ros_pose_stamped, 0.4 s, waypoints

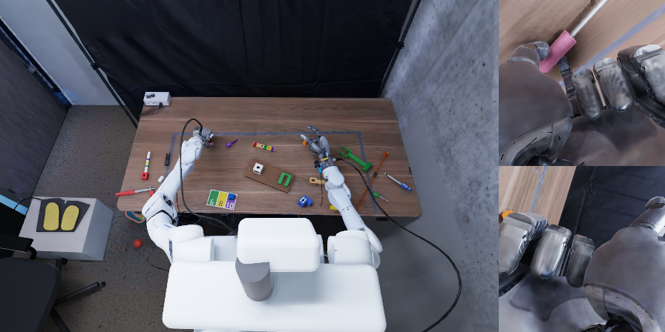R 662 -207 144, 50 86 6, -78 41 47, 95, tips -66 -112 238, -66 -225 237, -25 -147 137, -3 -149 133, 15 -155 126. L 690 287 18, 3 15 -99, 98 19 6, 13, tips -66 156 224, -69 179 226, -35 153 129, -16 156 127, 5 164 120. Camera -160 41 1321, 48 2 -88, -1 -100 -2
right_pose: {position: {x: 0.6617, y: -0.2071, z: 0.1441}, orientation: {x: -0.187, y: 0.658, z: 0.508, w: 0.523}}
right_gripper: {position: 0.0950}
right_thumb: {thumb_x: -0.0660, thumb_y: -0.1117, thumb_z: 0.2379}
right_index: {index_x: -0.0663, index_y: -0.2254, index_z: 0.2369}
right_middle: {middle_x: -0.0246, middle_y: -0.1466, middle_z: 0.1366}
right_ring: {ring_x: -0.0032, ring_y: -0.1486, ring_z: 0.1334}
right_little: {little_x: 0.0150, little_y: -0.1546, little_z: 0.1259}
left_pose: {position: {x: 0.6903, y: 0.2873, z: 0.0185}, orientation: {x: -0.633, y: -0.770, z: -0.067, w: 0.037}}
left_gripper: {position: 0.0129}
left_thumb: {thumb_x: -0.0665, thumb_y: 0.1561, thumb_z: 0.2236}
left_index: {index_x: -0.0690, index_y: 0.1794, index_z: 0.2259}
left_middle: {middle_x: -0.0345, middle_y: 0.1529, middle_z: 0.1286}
left_ring: {ring_x: -0.0157, ring_y: 0.1556, ring_z: 0.1268}
left_little: {little_x: 0.0052, little_y: 0.1640, little_z: 0.1197}

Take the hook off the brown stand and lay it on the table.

left_pose: {position: {x: 0.6912, y: 0.2858, z: 0.0091}, orientation: {x: -0.633, y: -0.770, z: -0.068, w: 0.044}}
left_gripper: {position: 0.0000}
left_thumb: {thumb_x: -0.0666, thumb_y: 0.1559, thumb_z: 0.2237}
left_index: {index_x: -0.0689, index_y: 0.1792, index_z: 0.2259}
